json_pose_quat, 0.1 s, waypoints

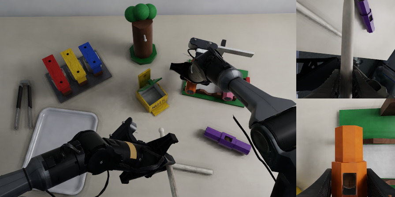R 432 -146 77, 36 1 -93, -24 -97 -10, 38. L 128 -41 206, 6 -64 -76, 43 -67 60, 14. Camera -2 1 856, 41 0 -91, 0 -100 0
{"right": {"position": [0.432, -0.146, 0.077], "rotation": [0.027, -0.975, 0.127, -0.182], "gripper": 0.038}, "left": {"position": [0.128, -0.041, 0.206], "rotation": [0.341, 0.913, 0.220, -0.047], "gripper": 0.014}}

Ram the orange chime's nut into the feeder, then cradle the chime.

{"right": {"position": [0.393, -0.116, 0.087], "rotation": [0.148, -0.973, 0.142, -0.106], "gripper": 0.028}, "left": {"rotation": [0.342, 0.912, 0.222, -0.051], "gripper": 0.000}}
